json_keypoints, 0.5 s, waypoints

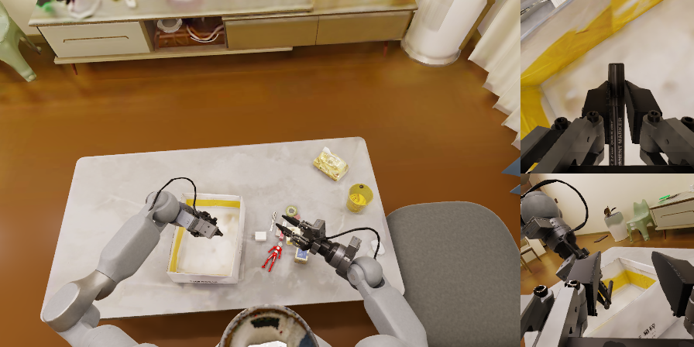R 434 -76 278, 61 79 3, 73 -55 -41, 44. L 476 152 106, -2 -46 -89, -76 58 -29, 14. Camera 28 0 1331, 49 -2 -87, -7 -100 -2
{"right": {"points": [360.7, -170.5, 274.5, 410.7, -58.0, 290.9, 457.2, -93.0, 264.9]}, "left": {"points": [478.7, 207.1, 212.8, 463.4, 161.8, 101.4, 489.6, 141.7, 111.3]}}

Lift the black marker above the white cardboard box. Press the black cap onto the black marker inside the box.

{"right": {"points": [359.7, -170.5, 273.6, 409.0, -57.4, 289.7, 456.7, -93.3, 263.0]}, "left": {"points": [474.5, 197.1, 168.0, 466.7, 160.1, 53.6, 480.3, 146.5, 58.9]}}
